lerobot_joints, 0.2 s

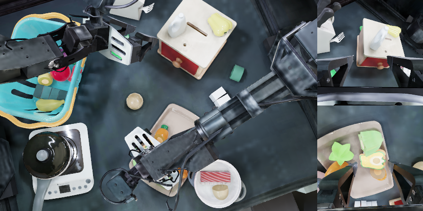R joints 14 34 -12 -6 67 -4, -107 18 43, 8 3 -100, 93 36 9, 61. L joints 17 8 22 0 7 -27, 148 -45 173, 22 -77 -60, -78 -51 36, 62. Camera -104 3 707, 16 -6 -99, -32 -95 0
{"right_j1.pos": 14.4, "right_j2.pos": 33.6, "right_j3.pos": -12.4, "right_j4.pos": -5.9, "right_j5.pos": 67.1, "right_j6.pos": -4.0, "right_grip.pos": 98, "left_j1.pos": 16.9, "left_j2.pos": 7.8, "left_j3.pos": 21.7, "left_j4.pos": -0.3, "left_j5.pos": 6.8, "left_j6.pos": -26.6, "left_grip.pos": 99}

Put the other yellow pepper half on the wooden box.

{"right_j1.pos": 14.0, "right_j2.pos": 34.7, "right_j3.pos": -10.8, "right_j4.pos": -6.1, "right_j5.pos": 64.7, "right_j6.pos": -3.8, "right_grip.pos": 100, "left_j1.pos": 18.5, "left_j2.pos": 4.9, "left_j3.pos": 21.7, "left_j4.pos": 0.4, "left_j5.pos": 14.9, "left_j6.pos": -36.4, "left_grip.pos": 100}
